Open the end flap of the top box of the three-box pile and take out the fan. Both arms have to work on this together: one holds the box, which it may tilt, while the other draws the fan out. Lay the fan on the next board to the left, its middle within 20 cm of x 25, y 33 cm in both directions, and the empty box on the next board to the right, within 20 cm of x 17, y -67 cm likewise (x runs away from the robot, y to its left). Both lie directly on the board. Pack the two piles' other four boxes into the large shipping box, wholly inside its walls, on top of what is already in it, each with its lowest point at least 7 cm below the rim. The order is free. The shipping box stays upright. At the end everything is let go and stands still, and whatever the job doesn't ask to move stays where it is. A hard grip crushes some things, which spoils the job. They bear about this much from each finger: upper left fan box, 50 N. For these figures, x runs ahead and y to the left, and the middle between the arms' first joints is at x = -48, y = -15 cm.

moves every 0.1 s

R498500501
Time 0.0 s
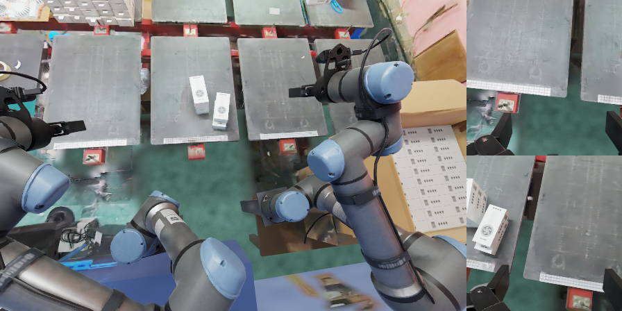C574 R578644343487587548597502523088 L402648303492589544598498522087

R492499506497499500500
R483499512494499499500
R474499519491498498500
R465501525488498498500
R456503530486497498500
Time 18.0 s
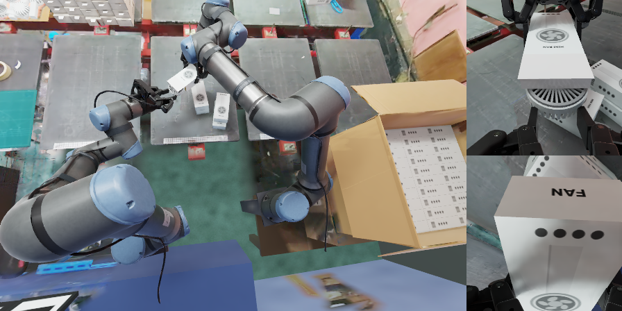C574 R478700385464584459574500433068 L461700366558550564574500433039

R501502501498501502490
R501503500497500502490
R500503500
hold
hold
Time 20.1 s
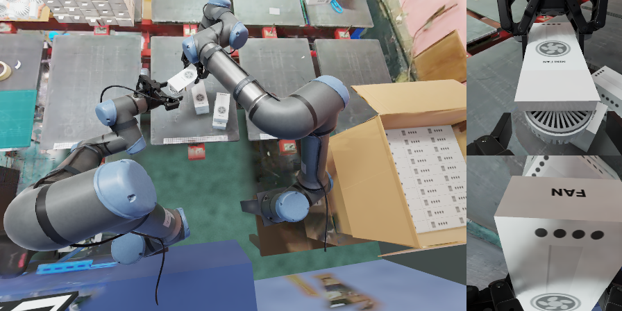C574 R478701385462582457574499433068 L465700371558550564574500433088

L503501504
L503500503
L502500502
L502500502
L502500503
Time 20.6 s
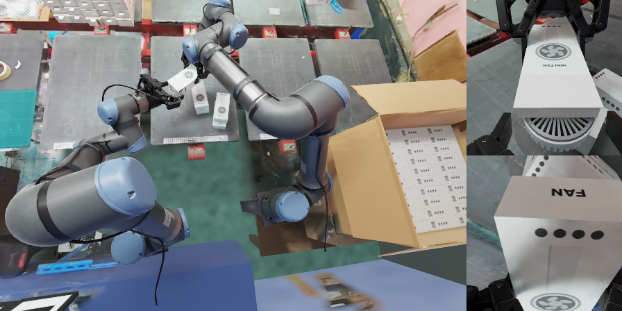C574 R478701385462582457574499433068 L467700372559550564574499433088

L502500503
L501501502
L501501502
L502500502
L502500502
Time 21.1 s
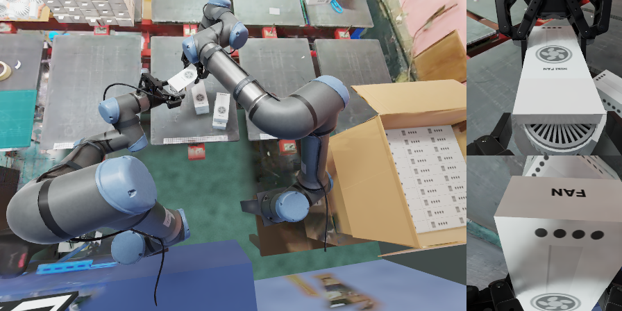C574 R478701385462582457574499433068 L467700373559550564574499433088

L502500502
L501501501500499500460
L500500501500499500460
L500501500500500500460
L500501500500500500460
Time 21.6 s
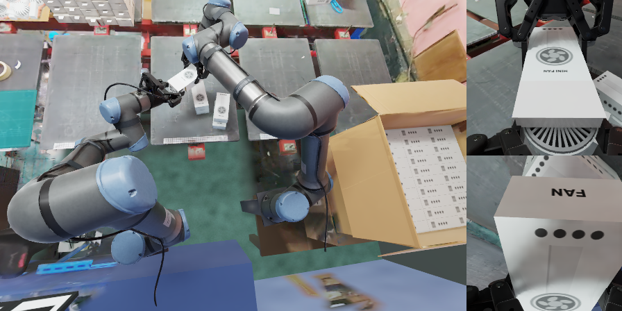C574 R478701385462582457574499433068 L468700374558550564574499433062

L500501500500500500460
L500501500500500500460
L500501500500500500460
hold
hold
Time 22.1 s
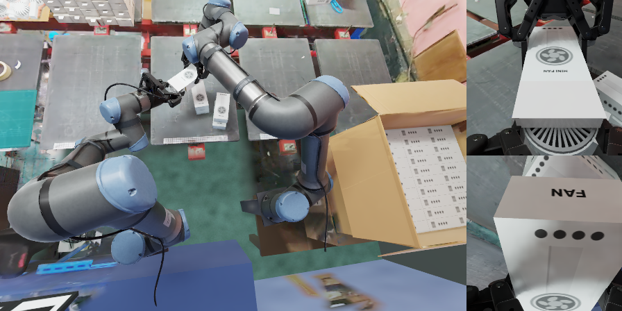C574 R478701385462582457574499433068 L468700374558550564574499433062

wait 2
L499499499
L498498498
L498498498
L499498499
L500498500
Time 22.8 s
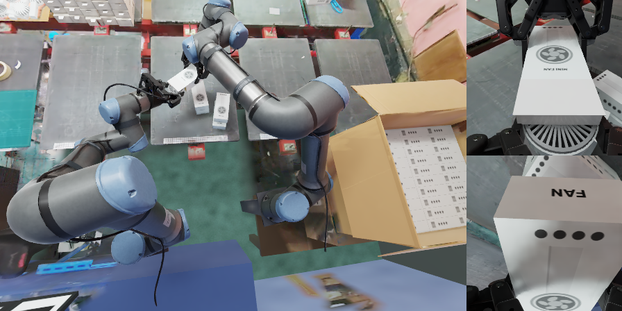C574 R478701385462582457574499433068 L467700373558550564574499433062

L500498500
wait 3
L496499496
L492500491
L491500490
L491501490
L491500489
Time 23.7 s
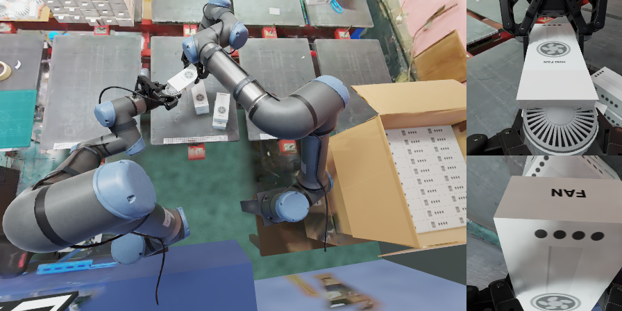C574 R478701385462582457574499433068 L464699370558549564574499433062

L489501487
L489500488
L489501488
L489500488
L492501491
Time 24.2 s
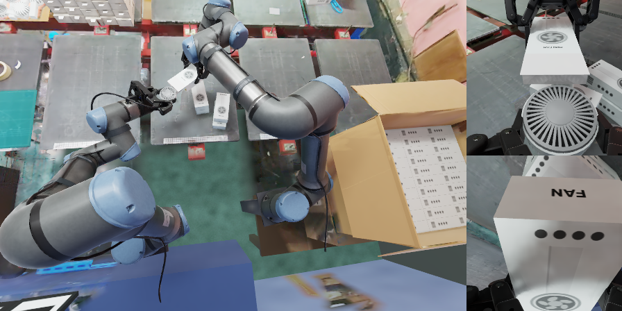C574 R478701385462582457574499433068 L460699365558549564574499433062

L492500492
L492501491
L489500488
L489501487
L489501487
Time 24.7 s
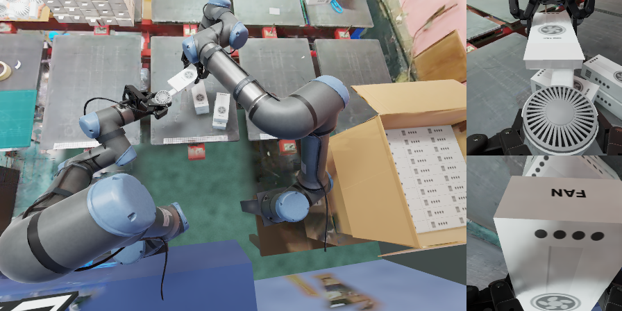C574 R478701385462582457574499433068 L455699360558549564574499433062

L489501488
L492501492
L493501492
L493502492
L492502491
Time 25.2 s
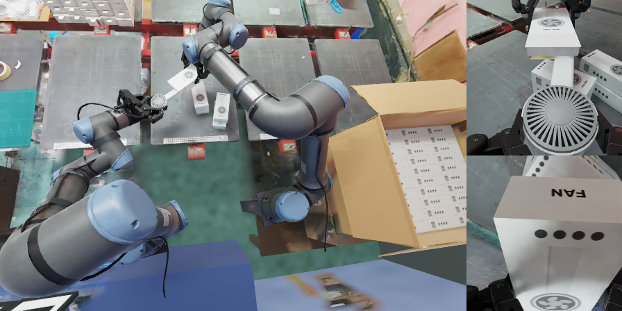C574 R478701385462582457574499433068 L451700355558549564574499433062

L493502492
L494502492
L494502493
L494502494
L495502494
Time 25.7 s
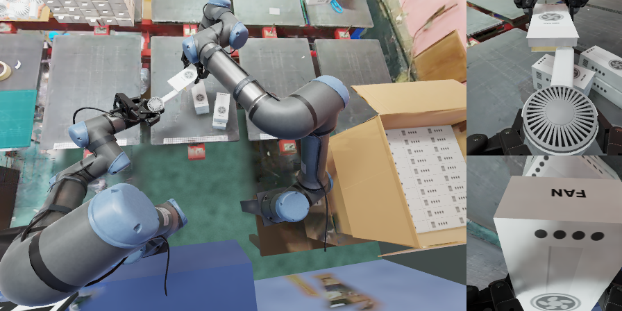C574 R478701385462582457574499433068 L448700352558549564574499433062

L496502495
L496502495
L496501496
L497501496
L498501497
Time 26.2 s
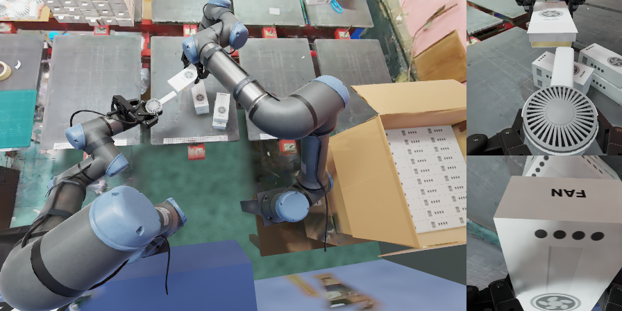C574 R478701385462582457574499433068 L446701350558549564574499433062

L498501497
L495497495
L493493492
L495494494
L498497497
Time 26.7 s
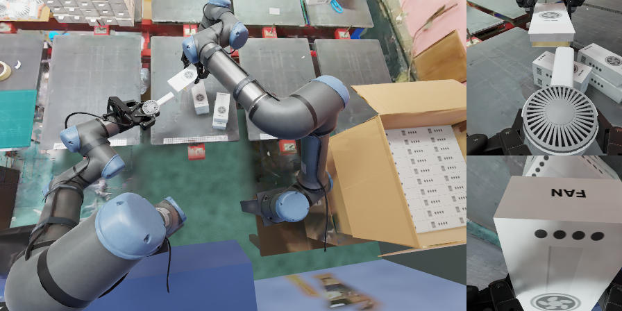C574 R478701385462582457574499433068 L444699348558549564574499433062

hold
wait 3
L492504504
L470512515499498501490
L438524528499496501490
L409539536498494502490
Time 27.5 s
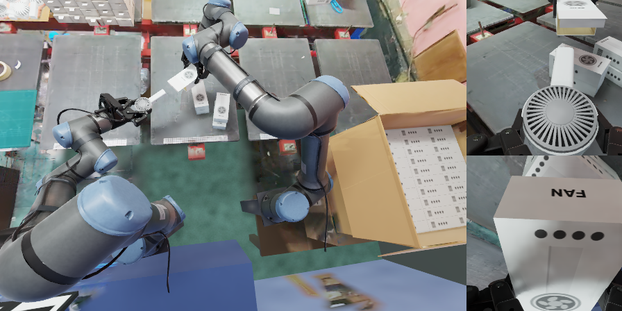C574 R478701385462582457574499433068 L430704354556551566576499435062

L389554536498493502490
L381566529498492502490
L382574519498492502490
L395574509498493501490
L417564502499495501490
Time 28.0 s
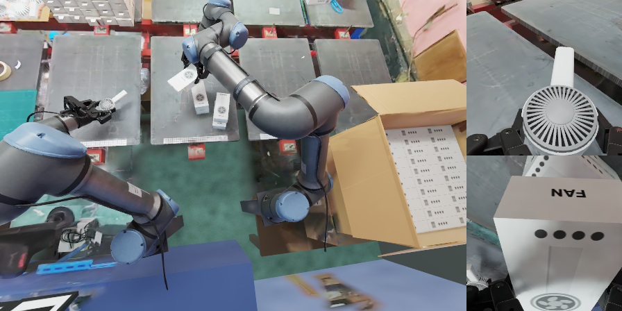C574 R478701385462582457574499433068 L380734364547554570583500445062

L448543498499497501490
L477520498
L494505499
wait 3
L500502500
L500503500
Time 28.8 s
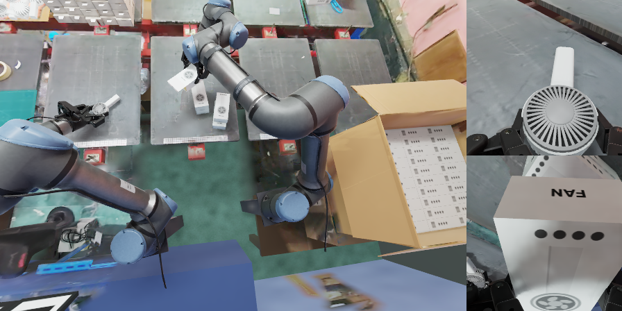C574 R478701385462582457574499433068 L370742364545555571584500446062

L500503500
L500503500
L500503500
L500504500
L500503500
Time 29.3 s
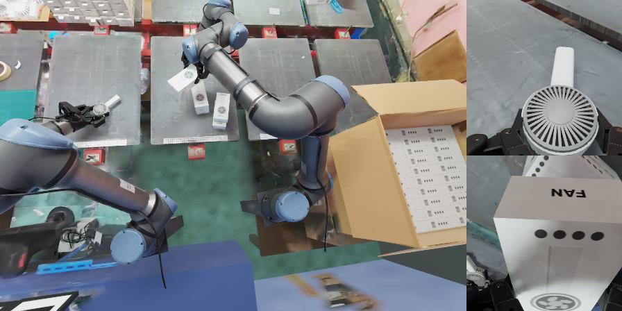C574 R478701385462582457574499433068 L370743364545555571584500446062

L500503500
L500503500
L500504500
L500504500
L500503500
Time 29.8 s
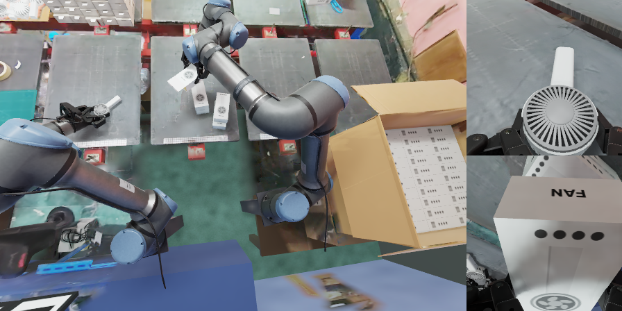C574 R478701385462582457574499433068 L370745364545555571584500446062

L500503500
L500503500
L500504500
L500503500
L500500500
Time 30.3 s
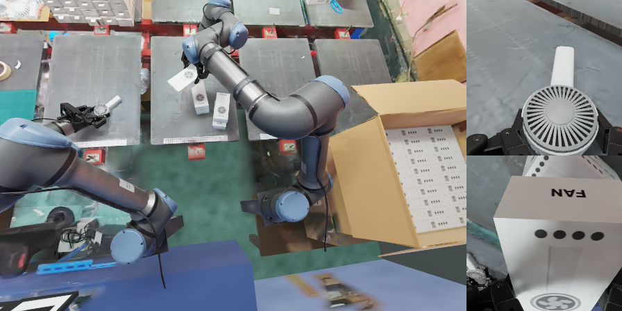C574 R478701385462582457574499433068 L370745364545555571584500446062

hold
hold
hold
L500500500500500500526
L500500500500500500526
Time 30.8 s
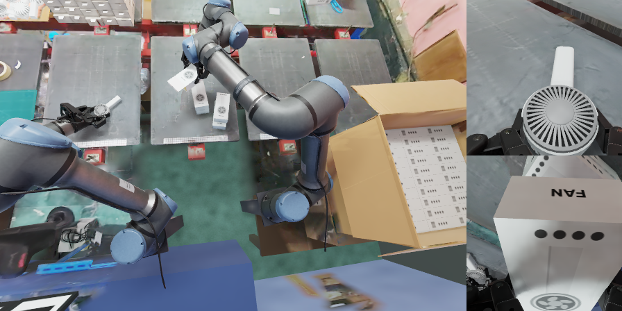C574 R478701385462582457574499433068 L370745364545555571584500446066

L500499500500500500526
L500499500500500500519
L499490498
L497482496
L495466492
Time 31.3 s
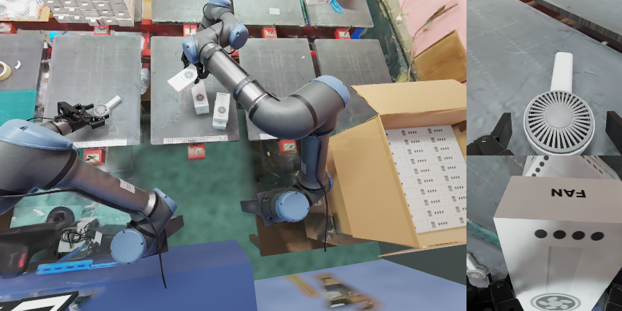C574 R478701385462582457574499433068 L370742363545555571584500446088

L494457490
L493453489
L493456490
L495474494
L498488498
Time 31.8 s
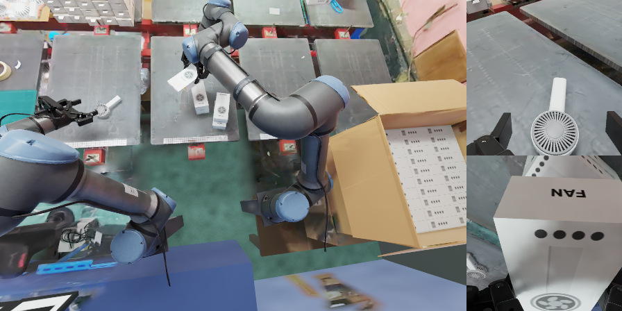C574 R478701385462582457574499433068 L367724359545555571584500446088

hold
hold
R511505508500501500490
R541518530502503500490
R585537557503505499490
R628555575504507497490
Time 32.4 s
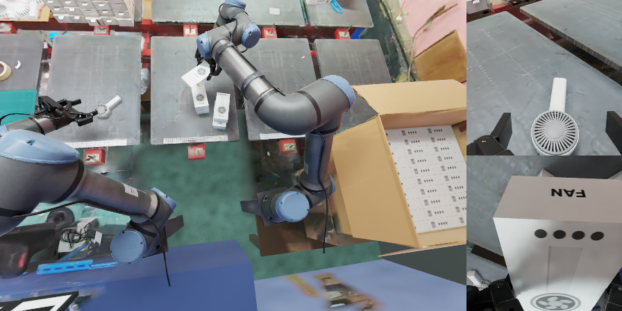C574 R491706394461583460572501431068 L367724359545555571584500446088

R593540550502505498490
R610544546502505498490
R635552542502505498490
R621546536501505498490
R616543520501505498490
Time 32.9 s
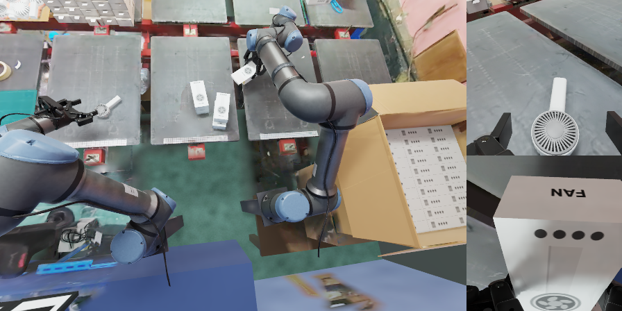C574 R551729418460586467565501424068 L367724359545555571584500446088

R618543510500505498490
R604538508500504498490
R576528499499502499490
R550519498
R541516497
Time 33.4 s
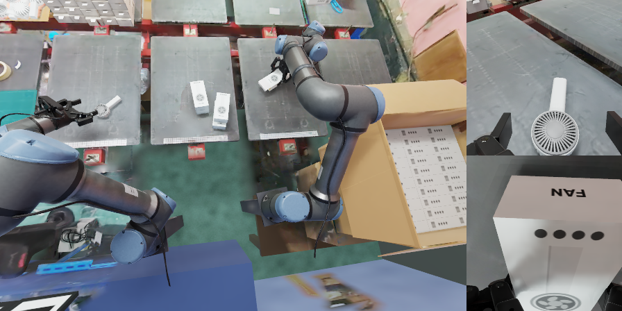C574 R590743420461586469562500421068 L367724359545555571584500446088

R510505499
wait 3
R501502500
R500503500
R500504500
R500503500
